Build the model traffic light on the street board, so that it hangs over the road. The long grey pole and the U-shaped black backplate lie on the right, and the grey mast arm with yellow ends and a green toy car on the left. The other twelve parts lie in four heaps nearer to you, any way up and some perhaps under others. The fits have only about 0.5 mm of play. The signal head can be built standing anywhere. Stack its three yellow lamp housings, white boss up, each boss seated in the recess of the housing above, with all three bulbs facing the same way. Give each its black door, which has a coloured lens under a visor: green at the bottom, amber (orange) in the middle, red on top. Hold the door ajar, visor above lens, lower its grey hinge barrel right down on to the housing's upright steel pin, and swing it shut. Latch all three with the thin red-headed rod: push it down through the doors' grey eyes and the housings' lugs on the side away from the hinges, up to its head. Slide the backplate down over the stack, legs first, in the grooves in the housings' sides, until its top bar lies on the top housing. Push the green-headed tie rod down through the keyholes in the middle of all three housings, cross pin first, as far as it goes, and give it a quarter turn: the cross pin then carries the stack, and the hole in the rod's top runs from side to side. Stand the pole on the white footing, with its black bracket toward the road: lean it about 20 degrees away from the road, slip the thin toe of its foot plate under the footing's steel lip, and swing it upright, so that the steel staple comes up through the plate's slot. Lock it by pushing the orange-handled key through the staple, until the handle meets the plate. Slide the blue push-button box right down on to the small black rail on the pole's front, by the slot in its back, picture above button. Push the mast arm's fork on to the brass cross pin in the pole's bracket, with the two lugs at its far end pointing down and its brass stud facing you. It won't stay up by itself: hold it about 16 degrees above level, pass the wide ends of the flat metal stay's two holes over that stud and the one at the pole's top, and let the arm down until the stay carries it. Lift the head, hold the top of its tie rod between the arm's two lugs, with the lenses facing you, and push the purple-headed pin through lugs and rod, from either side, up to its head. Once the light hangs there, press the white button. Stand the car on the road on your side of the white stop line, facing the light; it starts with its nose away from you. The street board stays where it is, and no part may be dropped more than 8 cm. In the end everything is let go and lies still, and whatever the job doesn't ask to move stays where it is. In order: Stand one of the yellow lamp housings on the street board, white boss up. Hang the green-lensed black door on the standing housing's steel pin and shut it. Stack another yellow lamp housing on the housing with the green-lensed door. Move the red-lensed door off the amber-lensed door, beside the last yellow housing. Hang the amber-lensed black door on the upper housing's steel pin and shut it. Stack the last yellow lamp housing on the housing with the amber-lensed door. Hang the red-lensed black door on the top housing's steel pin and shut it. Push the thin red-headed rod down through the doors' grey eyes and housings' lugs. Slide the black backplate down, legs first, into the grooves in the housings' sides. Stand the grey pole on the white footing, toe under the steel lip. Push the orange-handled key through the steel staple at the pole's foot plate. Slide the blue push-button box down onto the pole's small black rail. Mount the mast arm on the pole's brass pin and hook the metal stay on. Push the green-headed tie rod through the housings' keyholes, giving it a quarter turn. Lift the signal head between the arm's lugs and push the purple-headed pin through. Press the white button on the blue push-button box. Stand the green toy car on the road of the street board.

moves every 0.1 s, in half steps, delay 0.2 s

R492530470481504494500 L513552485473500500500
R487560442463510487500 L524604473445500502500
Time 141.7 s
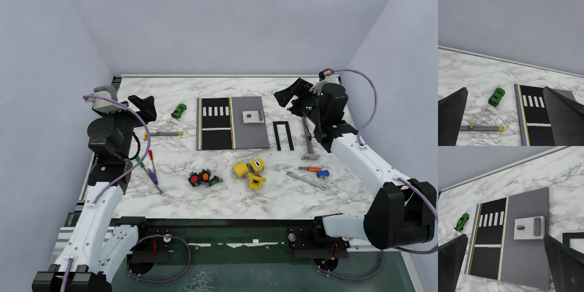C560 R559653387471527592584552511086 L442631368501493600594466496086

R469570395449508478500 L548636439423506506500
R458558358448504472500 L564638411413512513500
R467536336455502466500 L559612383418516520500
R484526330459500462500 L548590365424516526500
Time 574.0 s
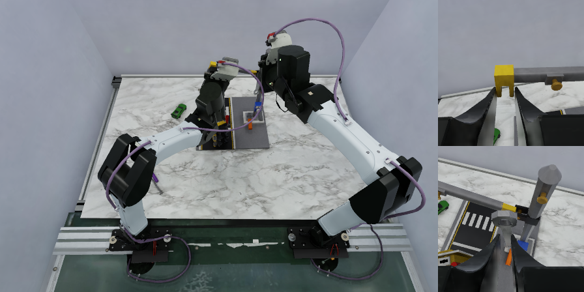C560 R535632391474533591596498528009 L497635403497485599596526507018

L532520502499508498490
L529518504499508498490
L524518504497506499490
L519512502497506499490
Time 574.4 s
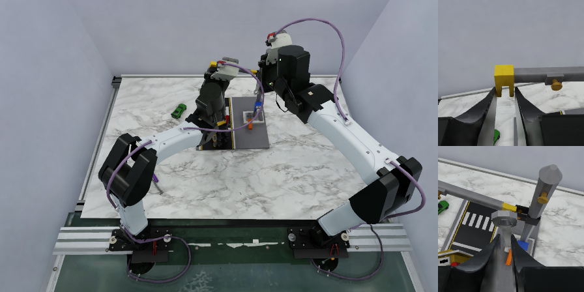C560 R535632391474533591596498528009 L497635403497484599596526507018

L512506501
L512506501
L510504502
L507504501
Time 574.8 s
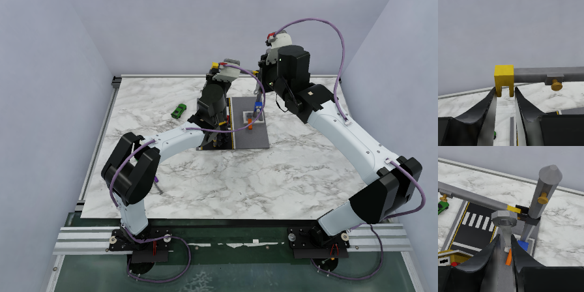C560 R535632391474533591596498528009 L499636403498485599597524506018

L506502499
L504502500
L504502498
hold
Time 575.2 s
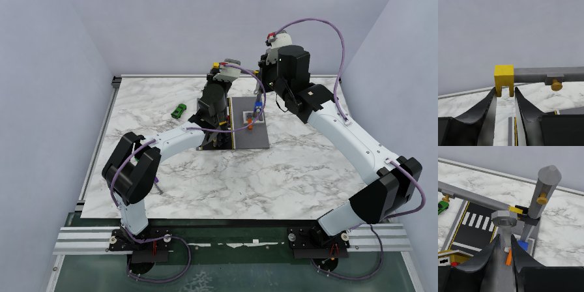C560 R535632391474533591596498528009 L499636403499485599597524505018

hold
hold
hold
hold
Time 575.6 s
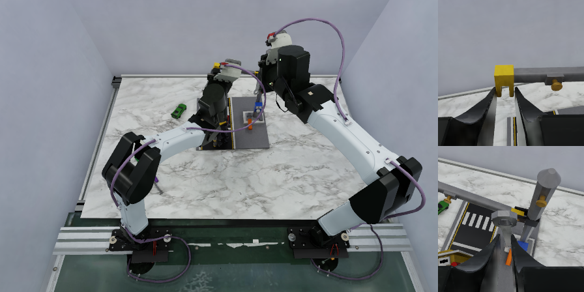C560 R535632391474533591596498528009 L500637403500485599597524504018

R504496489489504528491 L498502501
R507492479479510553491 L500500500
R515480475470518579491
R523470473464524595491
R528466480462528601491
R522466485461528603491
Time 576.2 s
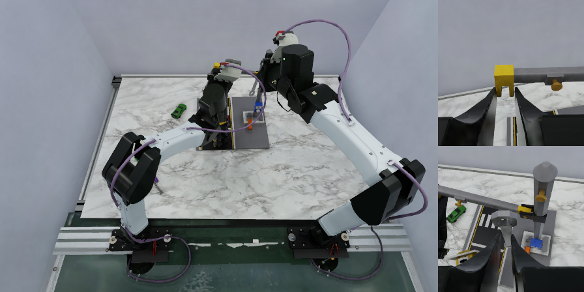C560 R535630390471533590594526521009 L500637403500485599597524504018

R512472492460526602491
R507474497460526602491
R503476505464526600491
R501474511467526596491
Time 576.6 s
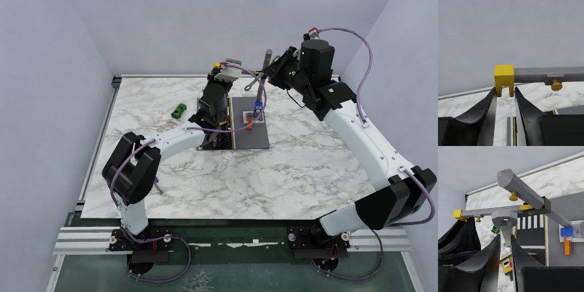C560 R538625390469533589574567501009 L500637403500485599597525504018

R486488522472524580491
R473502531480520563491
R459526531484510535491
R450550533487502511491
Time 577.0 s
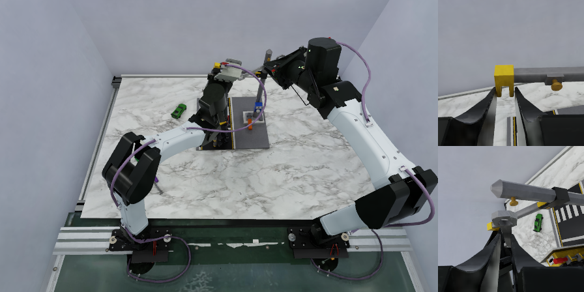C560 R538620391467530589542590485009 L500637403500485599597525504018

R456554524489498501491
R475538517493500499491
R496516515
R504508513498506501491
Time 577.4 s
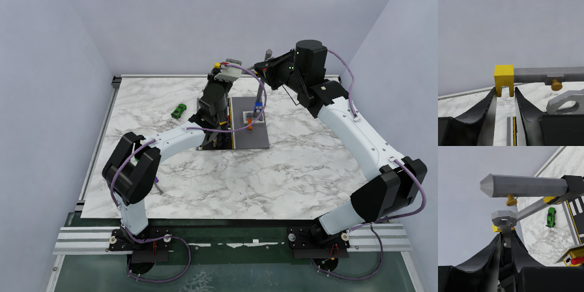C560 R531625394463533587538591481009 L500637403500485599597525504018

R506510513498506501491
R506512513498506501491
R503512512498506501491
R503512510
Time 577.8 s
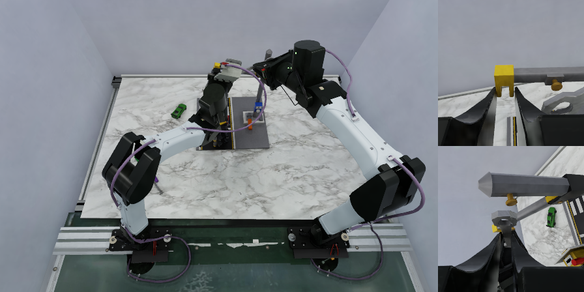C560 R531624394464532588537591482009 L500637403500485599597525504018

R502514508
R502512504
R500506500
hold
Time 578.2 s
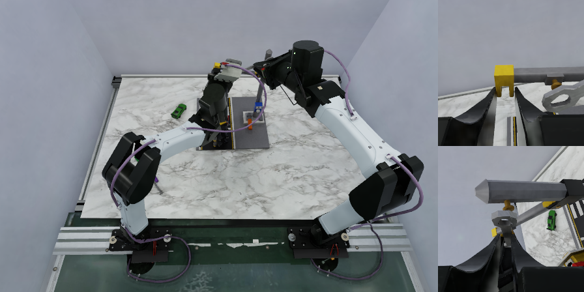C560 R531626396466533588537591480009 L500637403500485599597525504018

hold
R501502502
R502502508
R502502513
R502500517
R499496512
R499486507
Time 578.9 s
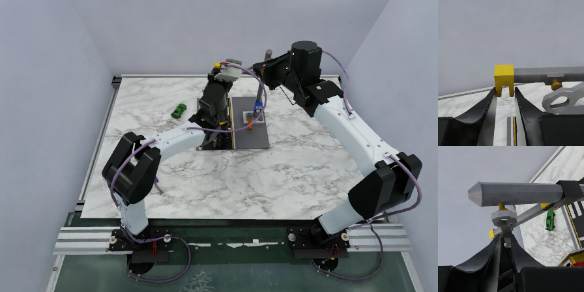C560 R531628396466535588537590479009 L500637403500485599597525504018

R498482505
R498482505
R500484504
R501486506
R501490506
R503492507
R503492507
R503492507
R502486508509498500491
R500480509514496502491
R501480511517494503491
R501480511521494501491
R502484508522494500491
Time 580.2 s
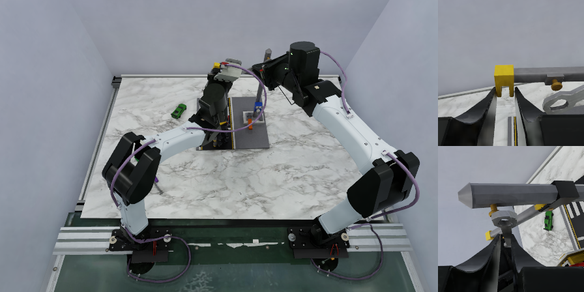C560 R531628397465534588537591479009 L500636403499485599597525504018

R503486507521494498491
R504486503521492498491
R504486500521492498491
R505486497521492498491
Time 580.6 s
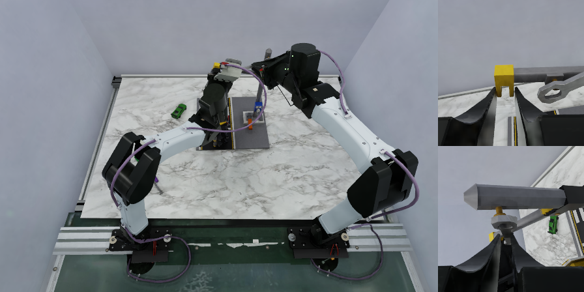C560 R530628398463528588536592486009 L500636403499485599597525504018

R505484497521494497491
R505484497521494497491
R505484497521494497491
R510490497519496498491
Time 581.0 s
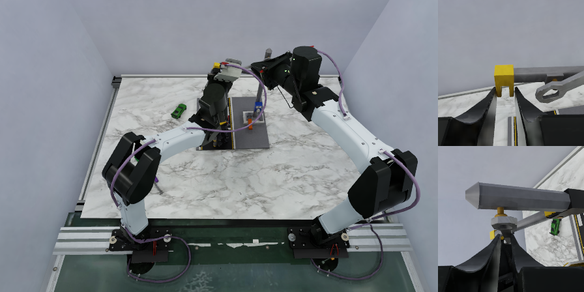C560 R530628398460523589536593492009 L500637403499485599597525504018

R512496497514496497491
R512496497512498497491
R512496497510500497491
R512496497507500497491
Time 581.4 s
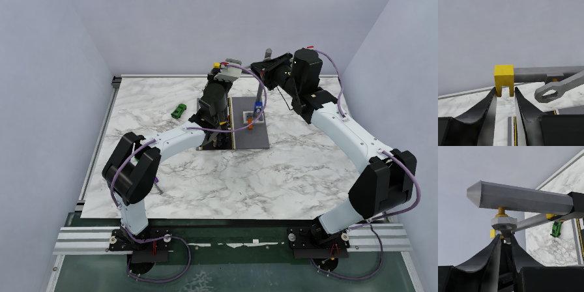C560 R530628398457519589536593498009 L500637403499485599597525504018

R512496497507500497491
R512496497505502497491
R512496497505502497491
R512496497505502496491
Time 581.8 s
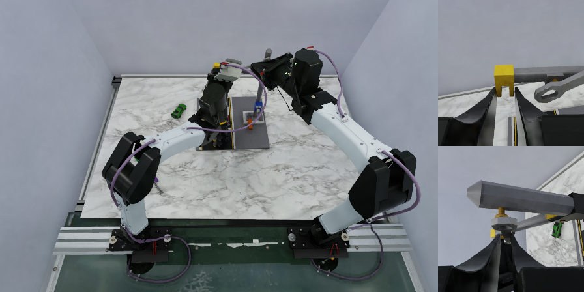C560 R530628398457518588536593499009 L500637403499485599597525504018

R512496497
R510496497
R508494498
R505494497
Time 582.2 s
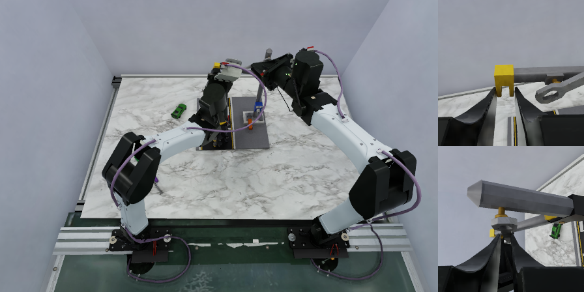C560 R530628398457517589537593501009 L500636403500485599597525504018

R505494497
R504494498
R502496499
hold
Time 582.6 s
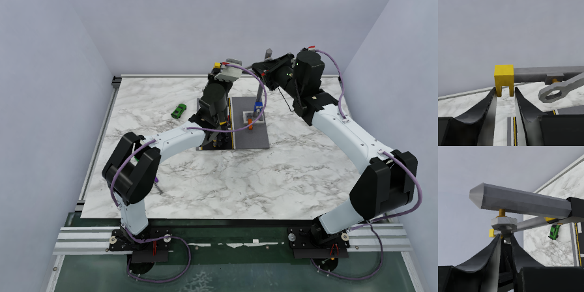C560 R531628398457517589538593501009 L500637403501485599597525503018

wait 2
R498500496
R497500493
R497500493
R495500494
R493504495
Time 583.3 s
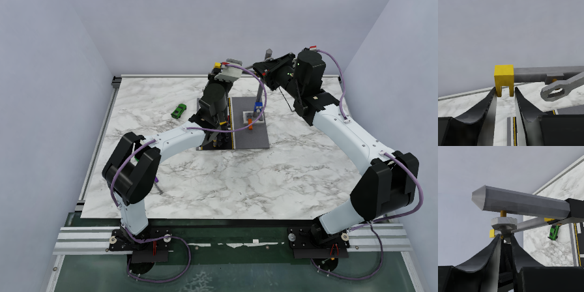C560 R532627398459516590538592500009 L500637403501485599597525503018

R491506495
R491506495
R490506494
R493506495
R494506496
R497504499
R496500500
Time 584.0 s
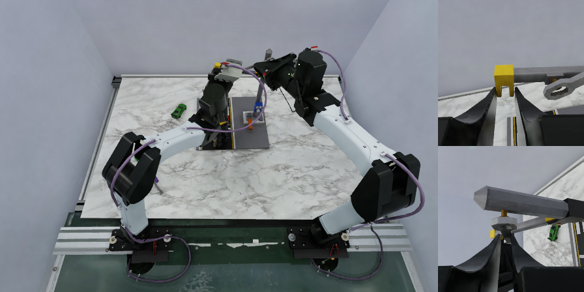C560 R532627397460517590538592500009 L500637403501485599597525503018

R495498498
R495498498
R496498500
R496498500
R496498500
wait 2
R498506496493496499491
R500512491487496500491
R499510489482494500491
R499506489482494500491
R497496490482494500491
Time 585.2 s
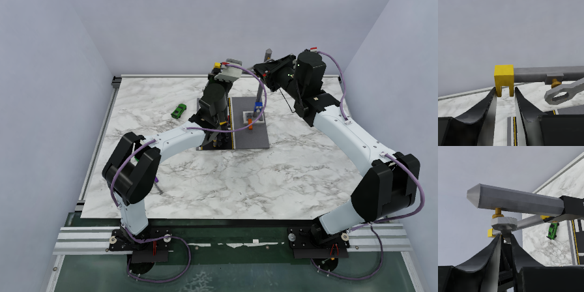C560 R532629397459520589538592497009 L500637403500485599597525503018

R498488492485494501491
R498490496485498501491
R499496498484500499491
R500502500481502498491
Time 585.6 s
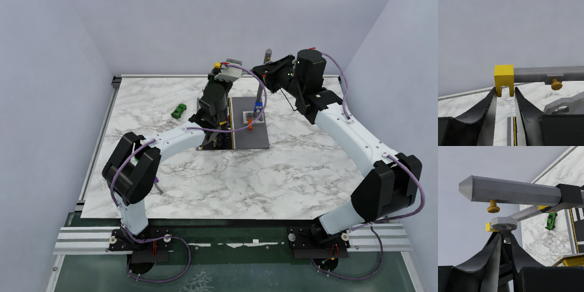C560 R531628395456525586538592492009 L500637403500485599597525503018

R499504503481502498491
R500508504481504498491
R499514507479504497491
R499518507479504497491
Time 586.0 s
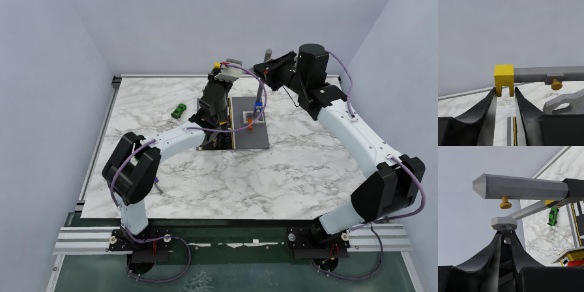C560 R531625394457528585537592488009 L500637403500485599597525503018

R500516509479504497491
R501516506479504497491
R501514506480504496491
R499514507480506496491
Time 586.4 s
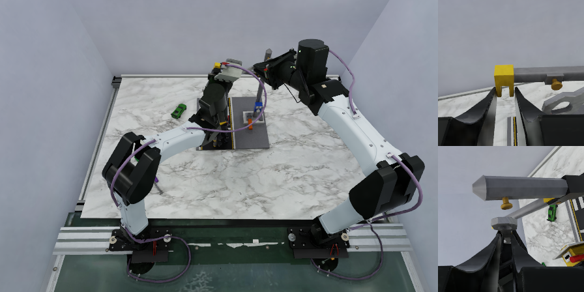C560 R531625394457534584537591482009 L500637403500485599597525503018

R499514507482506495491
R498510510485506496491
R495508513488504497491
R495508512490504498491
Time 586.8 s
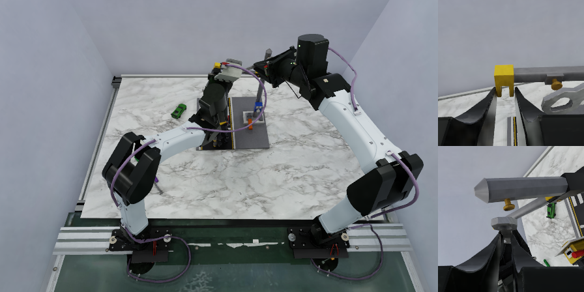C560 R531624395458538582536590476009 L500637403500485599597525503018

R495510509492502497491
R496514506494502496491
R496512506494502496491
R496510506494502496491
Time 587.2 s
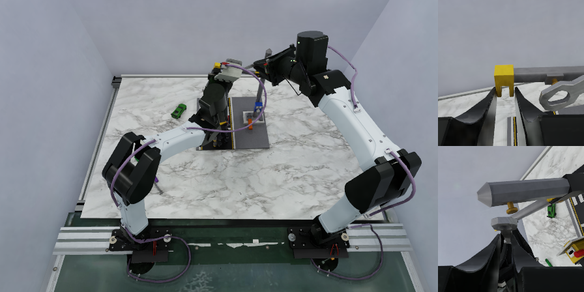C560 R531624395459540582536590475009 L500637403500485599597525503018

R496510506494502496491
R496510506496502495491
R497510504
R498506501
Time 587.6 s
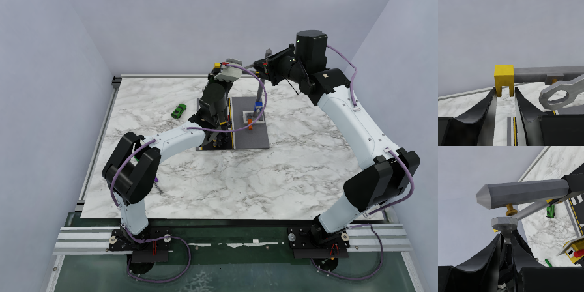C560 R531625396460541582536589473009 L500637403500485599597525503018

hold
R500496500
R500496500
hold
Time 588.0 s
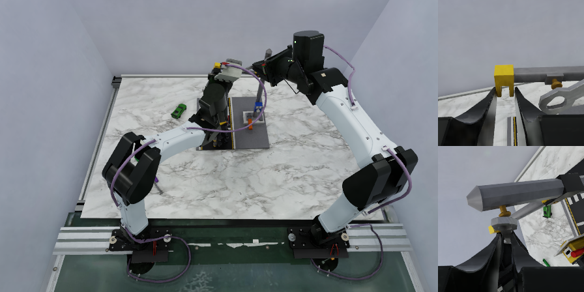C560 R531626396461543581537588471009 L500637403500485599597525503018

hold
R499498503
R500498504
R501498506
R504500509
R504502509
R506502508
R506502508
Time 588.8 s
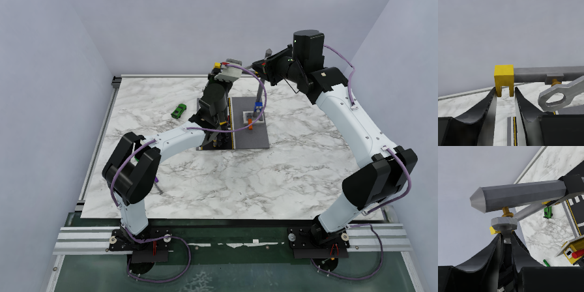C560 R531626397461543581537588472009 L500637403500485599597525503018

R506502508
R508502507
R508504507
R508504507
R506504508
R506504508
R505506511
R503506510
R504506509
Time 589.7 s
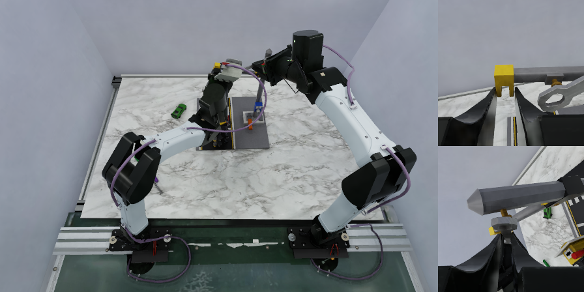C560 R530626397461543581537588472009 L500637403500485599597525503018

R505506506
R504504505
R504504505
R504506505
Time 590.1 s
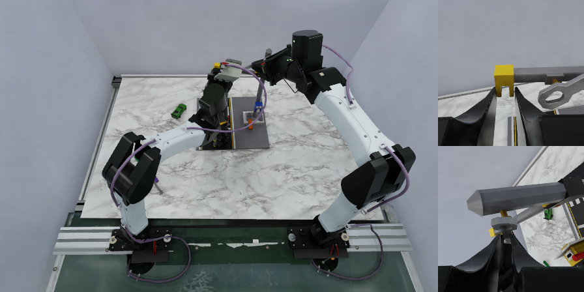C560 R530626398461542582537589472009 L500637403499485599597525504018

R504504505
R504506505
R504506505
R504506505
R503504505
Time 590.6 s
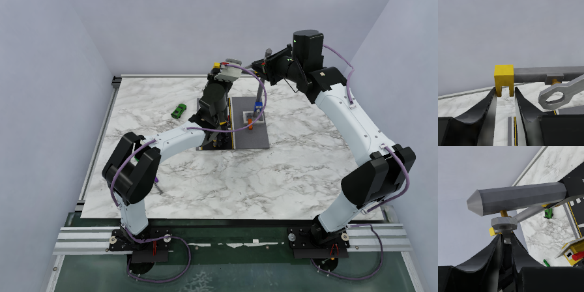C560 R530626398459542581537589472009 L500637403499485599597525504018

R502504504
R502504504
R502504504
R502504504
R502504504
R502504504
R502504504
R502504504
R502504504
R503504501
R503504501
R503504501
R504504500
R505504497500500500491
R505502497
R506502495
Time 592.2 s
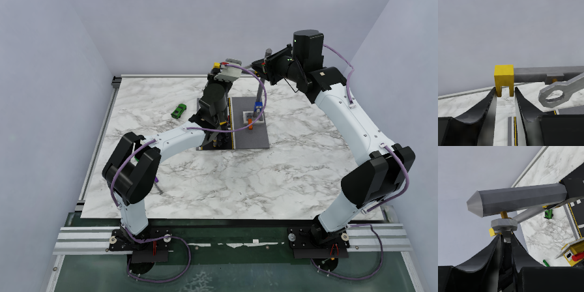C560 R530626398459542581537589473009 L500637403499485599597525504018

R505502493
R505502493
R507502492
R506502490
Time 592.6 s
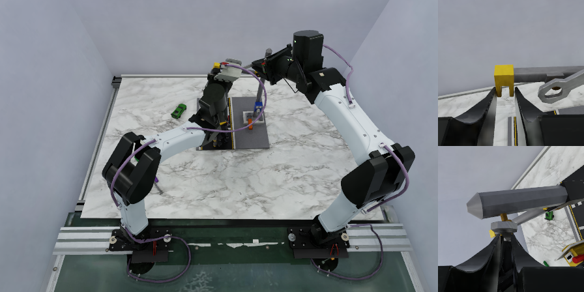C560 R530626399459541582537589474009 L500637403499485599597525504018

R505502491
R505502491
R505502491
R505502491
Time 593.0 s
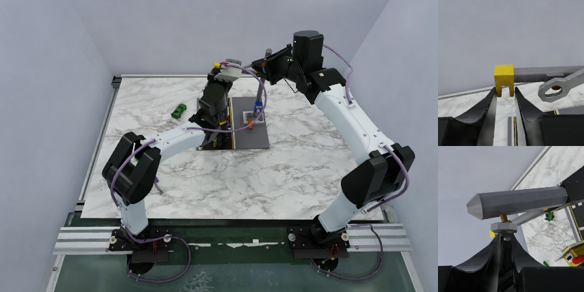C560 R531627399459541582537589474009 L500636403500485599597525504018

R505502491
R505502491
R503502492
R498502492
R493500490
R493500490 L496502500
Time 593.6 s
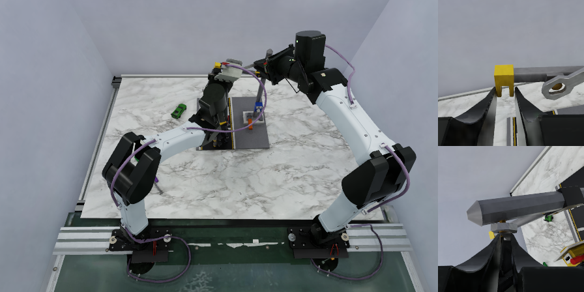C560 R532627399460541582537589474009 L501636403501485599597525502018

R493500490 L494502501
R494500492 L494502501
R494500492 L494502501
R497500495 L496502500
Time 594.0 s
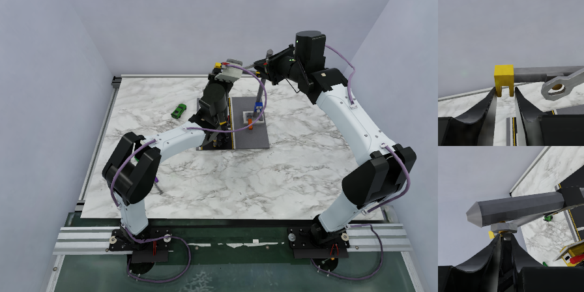C560 R532627399460541582537589473009 L501636403502485599597525502018

R498500496 L496502500
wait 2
R497500499
R496500500500500500491
hold
R496500500502502499491
hold
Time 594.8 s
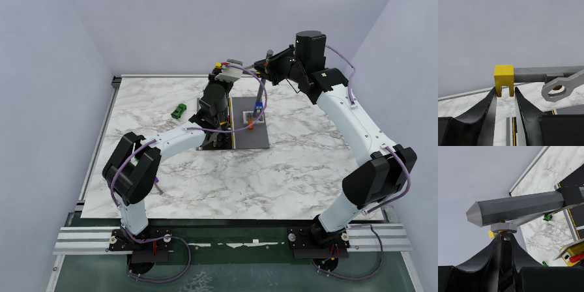C560 R532627398460542582537589473009 L501637403501485599597525503018

R498500501503502496491
R498502501
R499502503502500495491
hold
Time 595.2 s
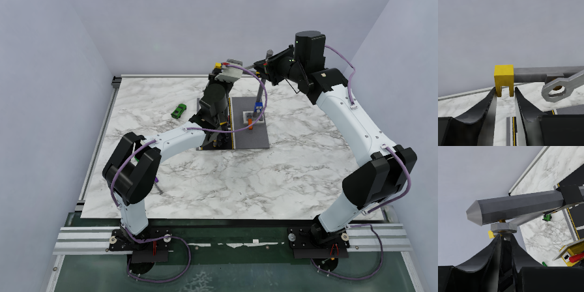C560 R532627398461542582537589473009 L501637403501485599597525503018

R499502503
R499502503
R500502504
R500502504
R500502504
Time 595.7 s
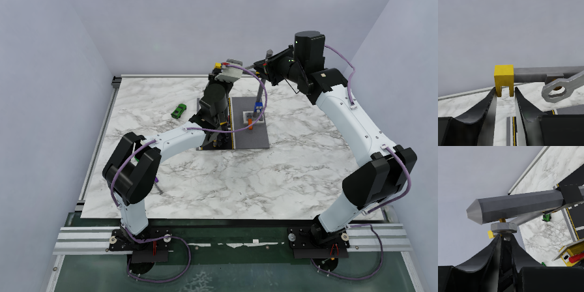C560 R532627398461542582538588473009 L501637403501485599597525503018

R500502504
R500500504
R500500504
R500500504
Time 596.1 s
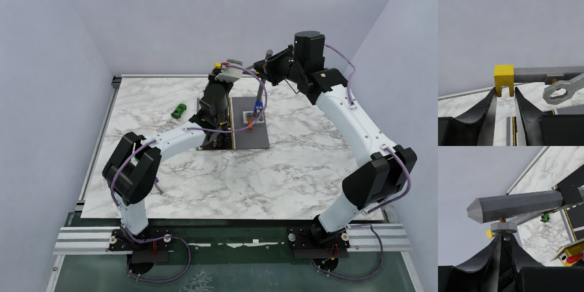C560 R532627398461542582540588474009 L501637403500485599597525503018

R498500505
R498500505
R498500505
R498500505
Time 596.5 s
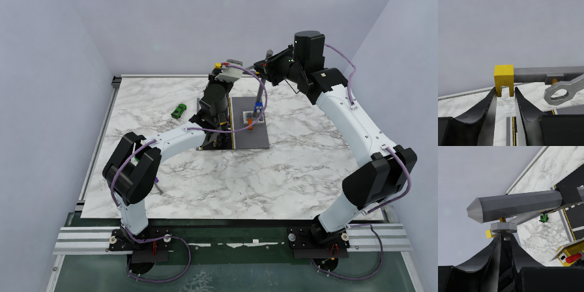C560 R532627398462542582540588473009 L501637403501485599597525503018

R498500505
R499498503
R503498501500496504491
R502496504499496507491
R501496502498496510491
R494496501500496509491
R494496501500496509491
R494496501500498509491
R495496503502500508491
R495498503502500508491
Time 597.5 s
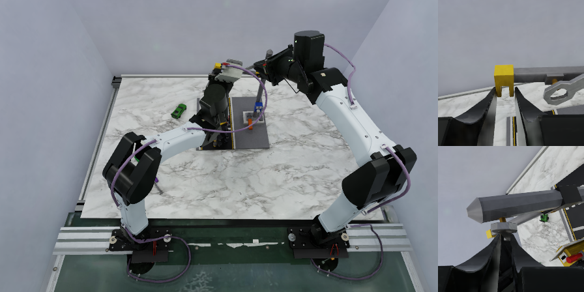C560 R532627398462542582540588473009 L501637403500485599597525503018

R495498503502500508491
R496498502502500508491
R496498502503498505491
hold
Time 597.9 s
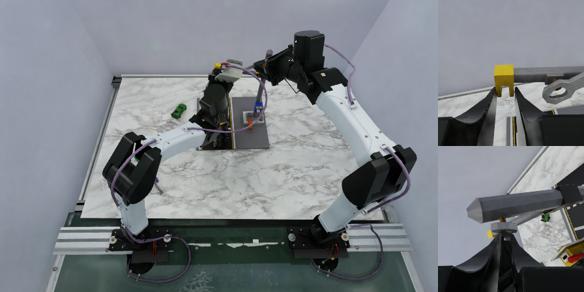C560 R532627398461542582538588473009 L501637403500485599597525504018

hold
hold
hold
R500498496
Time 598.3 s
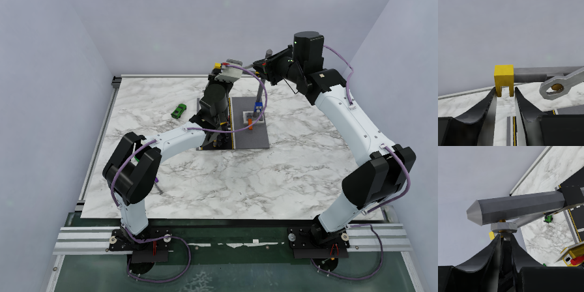C560 R531627399461541583537589474009 L500637403500485599597525504018

hold
hold
hold
hold
